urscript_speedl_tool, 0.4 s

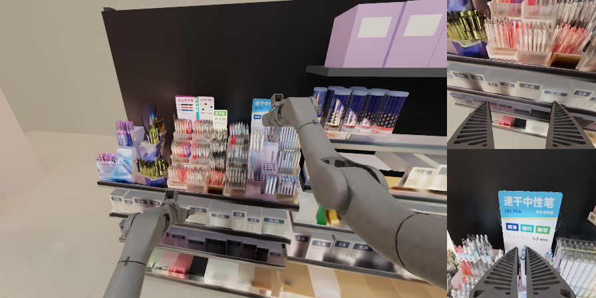R 224 284 908, -1 40 92, 100 0 1, 14. L -203 634 640, 0 64 77, 100 0 0, 119. Base. Camera 678, 0 44 90, 100 1 0

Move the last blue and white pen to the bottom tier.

speedl(in_tool([-0.006, 0.000, 0.004, 0.00, 0.00, 0.00]), a=5) # right
rq_move(227) # right
speedl(in_tool([0.000, 0.000, 0.000, 0.00, 0.00, 0.00]), a=5) # left
rq_move(2) # left
set_base([0.000, 0.000, 0.000])
